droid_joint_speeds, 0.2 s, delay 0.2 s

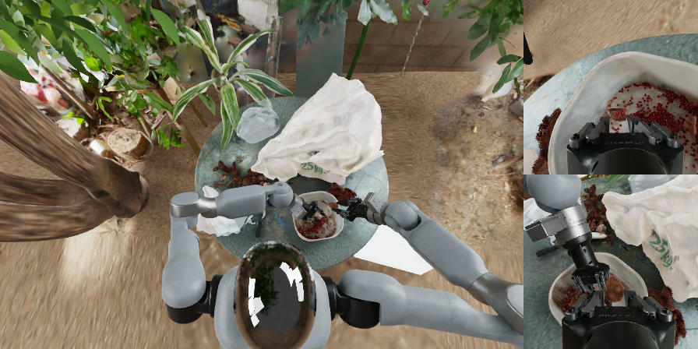R joints -39 -14 -21 128 64 -23 -24, 341 -254 198, 37 50 -79, 80 -60 0, 30. L joints 14 -72 58 -88 3 7 42, 334 -233 42, -10 -69 -71, -64 60 -49, 28. Camera -19 13 1313, 41 2 -91, 2 -100 -2

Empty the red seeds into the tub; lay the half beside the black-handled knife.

[-0.03, 0.00, 0.02, 0.00, 0.01, 0.01, 0.00, 0.77, -0.34, -0.01, 0.44, -0.03, 1.55, -0.96, -0.77, 0.79]
